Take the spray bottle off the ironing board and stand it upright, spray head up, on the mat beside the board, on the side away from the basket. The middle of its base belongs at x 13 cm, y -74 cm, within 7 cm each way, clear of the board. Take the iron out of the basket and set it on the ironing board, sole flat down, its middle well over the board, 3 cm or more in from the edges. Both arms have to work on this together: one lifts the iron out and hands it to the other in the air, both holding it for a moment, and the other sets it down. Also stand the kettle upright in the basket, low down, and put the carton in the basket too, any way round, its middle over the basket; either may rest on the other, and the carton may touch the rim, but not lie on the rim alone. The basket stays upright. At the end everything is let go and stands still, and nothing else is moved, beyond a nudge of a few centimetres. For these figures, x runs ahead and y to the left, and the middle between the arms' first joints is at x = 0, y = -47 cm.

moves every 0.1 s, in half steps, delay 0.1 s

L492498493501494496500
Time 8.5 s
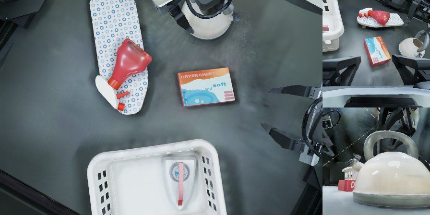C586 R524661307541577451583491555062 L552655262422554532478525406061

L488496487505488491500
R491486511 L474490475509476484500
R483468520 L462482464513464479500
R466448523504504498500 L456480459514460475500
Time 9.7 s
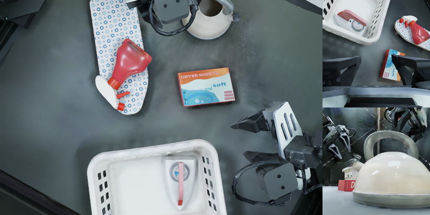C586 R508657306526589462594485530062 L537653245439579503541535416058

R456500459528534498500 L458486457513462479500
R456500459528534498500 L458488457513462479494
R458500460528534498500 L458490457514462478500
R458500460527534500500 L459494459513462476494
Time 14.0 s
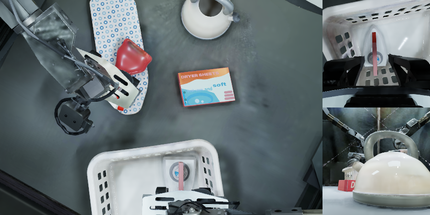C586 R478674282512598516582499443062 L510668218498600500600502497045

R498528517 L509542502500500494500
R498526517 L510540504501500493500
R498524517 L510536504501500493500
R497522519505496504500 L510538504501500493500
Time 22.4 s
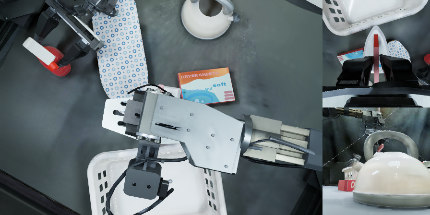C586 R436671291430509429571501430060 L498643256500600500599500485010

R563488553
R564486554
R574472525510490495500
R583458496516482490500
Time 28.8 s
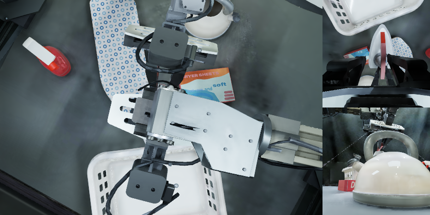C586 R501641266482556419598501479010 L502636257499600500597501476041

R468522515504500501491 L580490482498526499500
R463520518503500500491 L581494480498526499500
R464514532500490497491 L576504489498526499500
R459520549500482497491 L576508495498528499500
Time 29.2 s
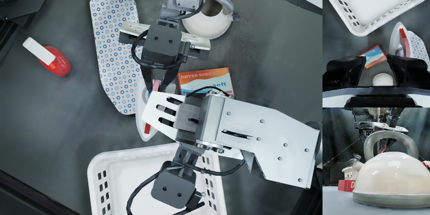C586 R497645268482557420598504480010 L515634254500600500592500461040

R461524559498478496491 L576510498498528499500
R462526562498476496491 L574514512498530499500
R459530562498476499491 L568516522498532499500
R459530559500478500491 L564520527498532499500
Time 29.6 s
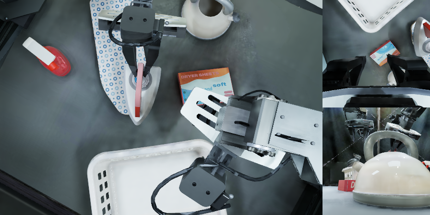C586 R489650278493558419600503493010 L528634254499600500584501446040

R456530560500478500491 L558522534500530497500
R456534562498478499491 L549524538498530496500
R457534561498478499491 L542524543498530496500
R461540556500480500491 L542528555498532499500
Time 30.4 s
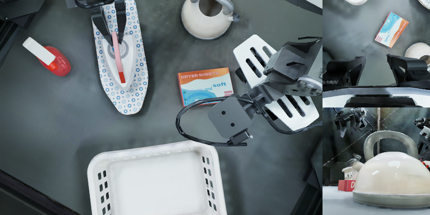C586 R477662296512557419599501516010 L543640270499600500558501418041

R493532502 L536532566498530496500
R493532499 L534536567498532496500
R492530501 L533538572497534495500
R492526501 L530536563495530496500
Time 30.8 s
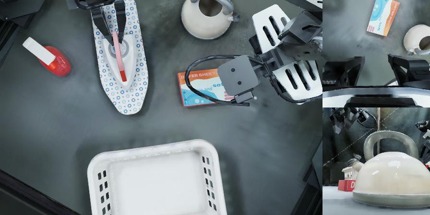C586 R477666297514557419598500518010 L549643281498600501542502409044

R493518499 L522536569495534496500
R492514501 L512532574497538497500
R492510501 L505524558498528499500
R490510499 L494520561498526499500
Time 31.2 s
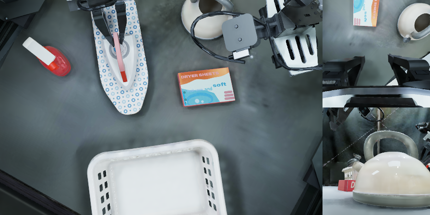C586 R477668297514557419598501518010 L553647292499600500522500402044

R490510499 L483518571498528499500
R493508499 L481520571498528499500
R494506500 L475516574498530499500
R497504500 L464512575498532499500
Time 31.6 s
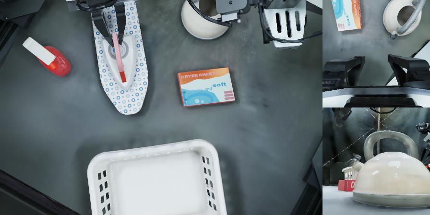C586 R476668297514557419598502518010 L550649303499600500505501400044

R496504502 L462512568498530499500
R496504499 L463512563498528499500
R497504500 L467510556498524499500
L471508549498520499500
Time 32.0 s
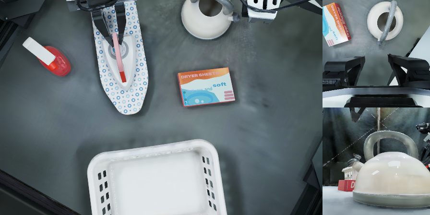C586 R476668297514557419598502518010 L543649314499600500487500401044

L477508544498518499500
L482508535498514499500
L493508523498510499500
L493506520498508499500
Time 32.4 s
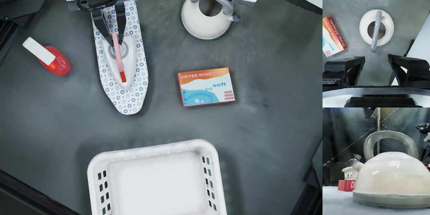C586 R476668297514557419598502518010 L539650320500600500478499402044

R497502500 L493506520500508500500
L493506520500508500500
L493506520500508500500
L493506520498508499500
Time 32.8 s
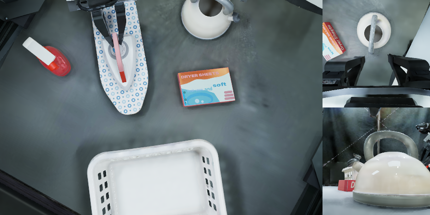C586 R476668297514557419598502518010 L537650322499600500474499403044

L493504520498508499500
L497506516
L499506513
L502506507
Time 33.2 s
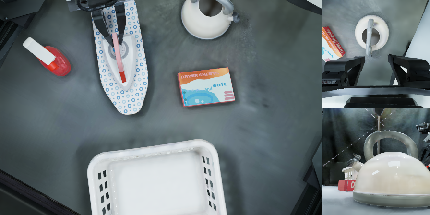C586 R476668297513557419598502518010 L536650324500600499471499404044

L502504507
L502504507
L503506505
L503504505
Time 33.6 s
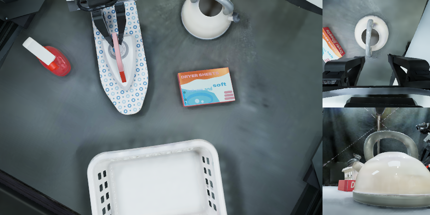C586 R476668297513557419598502518010 L535650325500600499470499405044

L500504503
L502500501
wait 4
R498502499500500500531 L487506491
R497502500500500500531 L472514483
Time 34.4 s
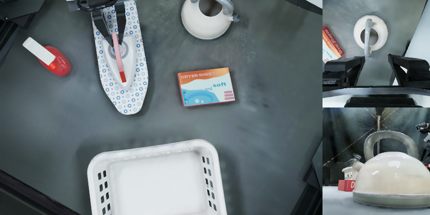C586 R476669297513557419598502517013 L536651325500600499470499405044

R499488507498500499524 L467542479
R504472517497498497506 L460566473
R506470521 L468564472
R508460531497494497500 L482550479
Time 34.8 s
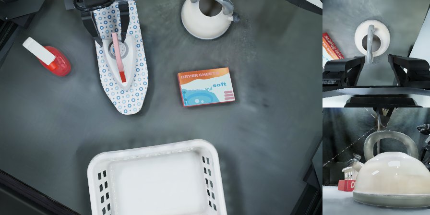C586 R474669298510558419599503515040 L531657324499600500468500405044

R507454535497496497500 L492536485
R511450536498496496500 L495530488
R512454532498496493500 L496526489
R513460527498496493500 L496522489
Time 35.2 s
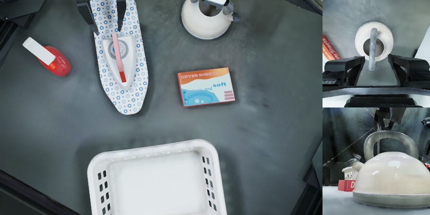C586 R472664303510558419599504515040 L530662323499600500469500405044

R514466520497496495500 L498520487
R515470516498496496500 L496516489
R515472513498496496500 L496516489
R515472516498496493500 L496516489
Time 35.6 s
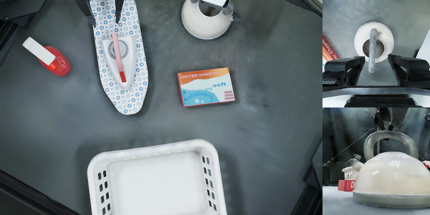C586 R472661306509558419599505515040 L530663323499600500469500405044

R517472517498494493500 L498516487
R517470517498494493500 L496516486
R517472514500496494500 L498516487
R515478510498496496500 L498512487
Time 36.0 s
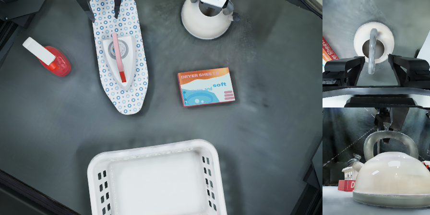C586 R472658308510558419599504515040 L530664323499600500469500405044

R516482506497496495500 L498510487
R517482505497494495500 L498510487
R517482505497494495500 L498510487
R517482505497494495500 L495508490498498499460
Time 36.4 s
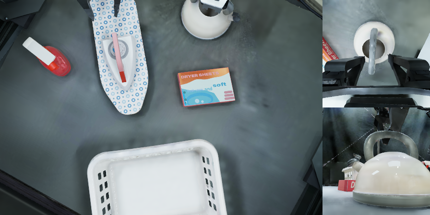C586 R472658308510558419599504515040 L530665323500600500469500405044

R513488503 L494504492500498500460
R509492502 L497502497500500500469
R504496501 L498500499500500500489
L502498501500500500493
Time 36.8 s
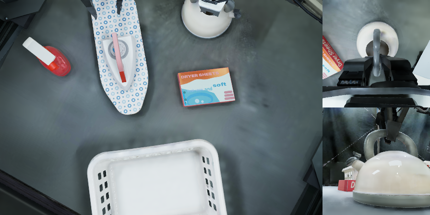C586 R473656309513557419598503517040 L530666322500600499469499405008

L502498501500500500493
L500498500500500500493
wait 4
L500476497
L498456493
L490434460502510501493
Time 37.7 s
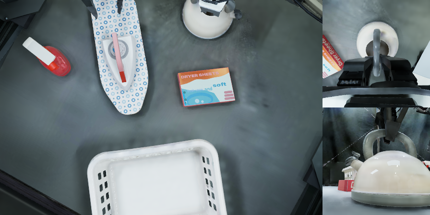C586 R473656309513557419598502517040 L530665321501600498469499405008

L479420423503518503493
L476420409505518504493
L481434412503514503493
L486444422502514501493
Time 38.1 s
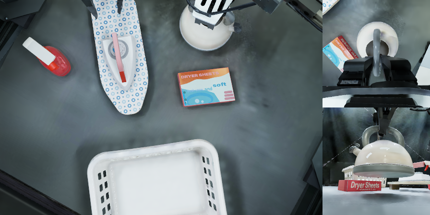C586 R473656309513557419598502517040 L527655310501600499459499409008

L494458449502510501493
L494460449502512501493
L493456441502514501493
L491448428502514501493
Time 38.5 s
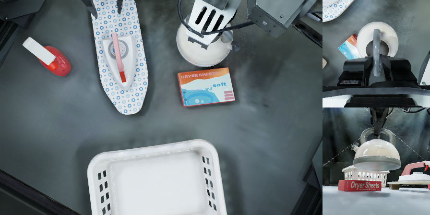C586 R473656309513557419598502517040 L525649299501600499452499413008

L492460445503508503493
L492462445502510501493
L493460441502514501493
L491452431502514501493
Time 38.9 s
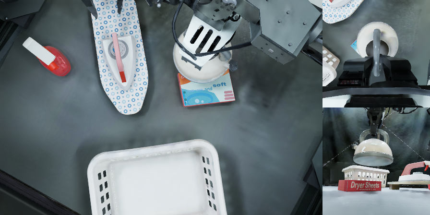C586 R473656309513557419598502517040 L523643289501600499445500417008

L492462445502508501493
L492468445502510501493
L492466440500514503493
L489462424500516503493
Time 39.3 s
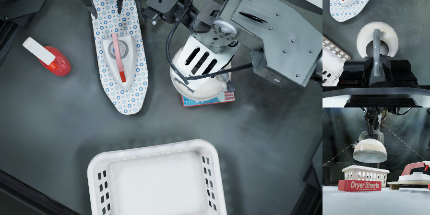C586 R473656309513557419598502517040 L521638279501600499438500422008

L492472442502510501493
L492480440502508501493
L492482437502512501493
L489482421500514500493
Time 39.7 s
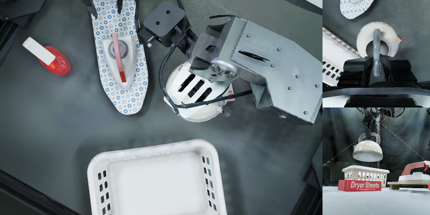C586 R473656309513557419598502517040 L518634268501600499432500427008

L493486441500508500493
L493490441502510501493
L493494435502514501493
L488496420502514501493
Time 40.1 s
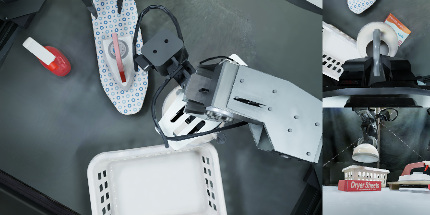C586 R474656309513557419598502517040 L516632256501600499426500433008

L490496438502508501493
L492496442502508501493
L490496438502514501493
L487498424502516501493
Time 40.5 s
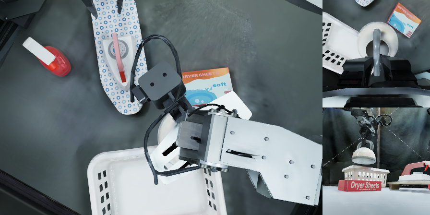C586 R474656309513557419598502517040 L514632244501600499421500439008

L490498441502508501493
L491498444500508503493
L488498447500512503493
L486498446502510501493
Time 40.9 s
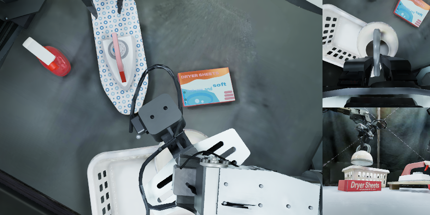C586 R474656309513557419598502517040 L512632233501600499416500446008

L487500448500506500493
L489502461500506500493
L492504479
L490502484500504500493
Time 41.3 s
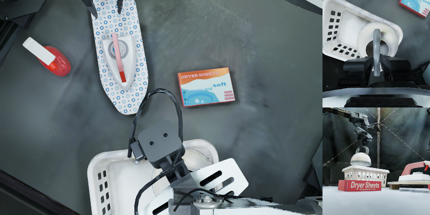C586 R474656309513557419598502517040 L511632224501600499414500450008

L490502484502504501493
L492502482502504501493
L492502482
L492502485501504498493
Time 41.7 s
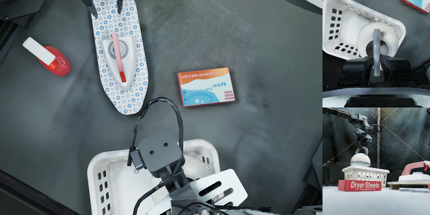C586 R474656309513557419598502517040 L510632221500600499412500452008

L492502485
L492502488
L494502492
L495502496
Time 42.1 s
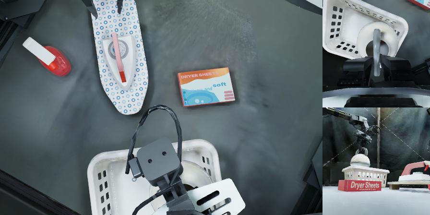C586 R474656309513557419598502517040 L510632219501600499412500453008

L494502500
L496502502
L496500502
L496500502
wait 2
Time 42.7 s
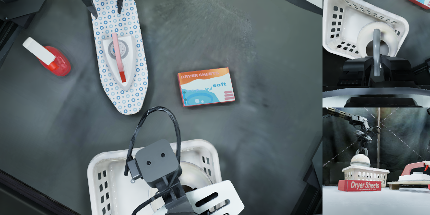C586 R474656309513557419598502517040 L509632218501600499412501453008

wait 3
L498522499
L500544500
L501570498
L504582501
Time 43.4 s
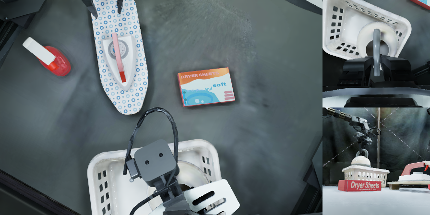C586 R474656309513557419598502517040 L508637218501600499412500453008

L504586501
L506560500
L506556500
L507558501
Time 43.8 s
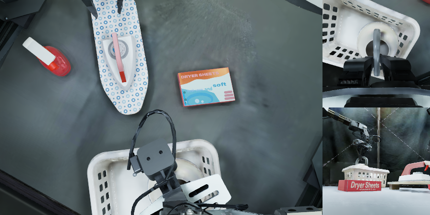C586 R474656309513557419598502517040 L508649218500600500412500453008

L506560500
L506554500
L507546501
L506530500
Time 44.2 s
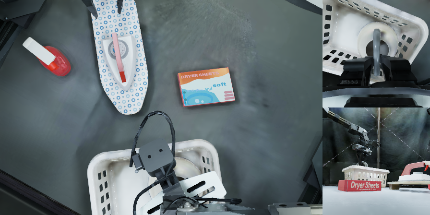C586 R474656309513557419598502517040 L508657218500600500412500453008

L506524500
L507524501
L507526501
L507524501
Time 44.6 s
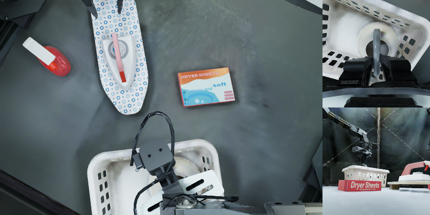C586 R474656309513557419598502517040 L508660218500600500412500453008

L507524501
L507524501
L507524501
L507516501
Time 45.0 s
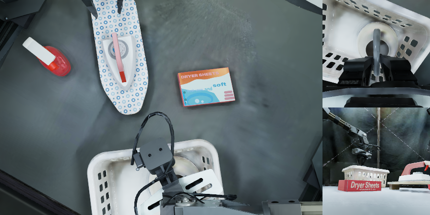C586 R474656309513557419598502517040 L508663218500600500412500453008

L508512499
L507508501
L508508499
L507508501
L507508501
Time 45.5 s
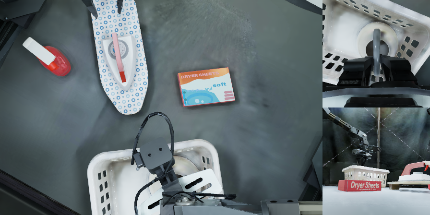C586 R474656309513557419598502517040 L508664218500600500411500453008

L506506500
L504504501
hold
hold
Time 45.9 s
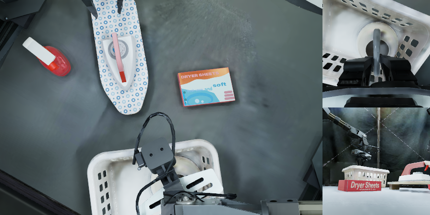C586 R474656309513557419598502517040 L509665218501600499411500454008

hold
R504500493500494503500 L500500500500502500529
R511500488502488507500 L502502501500502500529
R520498475501476511492 L499478502500502500522
R526498461501470514492 L499454502500500500505
R527500454502466515489 L505432512499496507500
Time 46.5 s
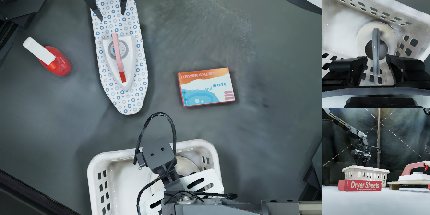C586 R477656307519558421596507528035 L510664218502600499411502454035

R527500454503464518493 L510416528495492514500
R524502457502466515489 L520436550493484523492
R523500462502468513492 L533468569492482525492
R519500472502474510500 L528488565493486520495
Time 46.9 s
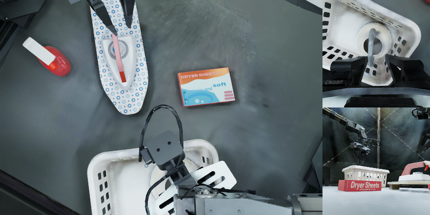C586 R481656300529562427586517549022 L513655223495600496416494447031

R521498473502476510493 L531494565492484522493
R524500473502474510494 L535496563490480523494
R520500475502478507500 L531494559492484522500
R520506475503476508494 L533494563492486522494
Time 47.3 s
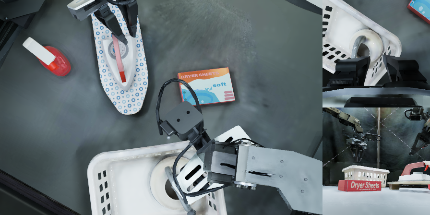C586 R485656295536565433575524562015 L519655234483598490425481437023

R521508476504474511494 L534498564490482523494
R518508476505478510500 L531496559493486520500
R518510476505478510500 L531498562492486522493
R518512476505476510500 L535498563490482523493
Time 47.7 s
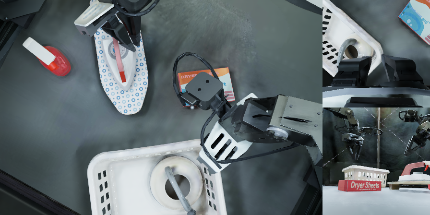C586 R488657292541568439561529574008 L525655244473595483435469430016

R517510480505478507500 L531498556490486521500
R520514477505478507493 L532500560489486522500
R524518473505472510493 L534504559487478524500
R518514479505480507500 L527502548490486518500
